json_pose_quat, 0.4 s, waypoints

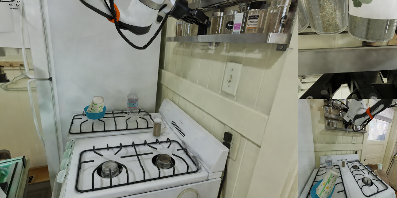R 822 49 551, 91 -20 -35, -22 -98 0, 40. Camera 260 -556 470, 44 84 -32, 89 -45 6
{"arm": {"position": [0.822, 0.049, 0.551], "rotation": [0.060, 0.818, -0.091, 0.565], "gripper": 0.040}}

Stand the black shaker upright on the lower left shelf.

{"arm": {"position": [0.823, 0.054, 0.547], "rotation": [0.058, 0.821, -0.089, 0.561], "gripper": 0.000}}
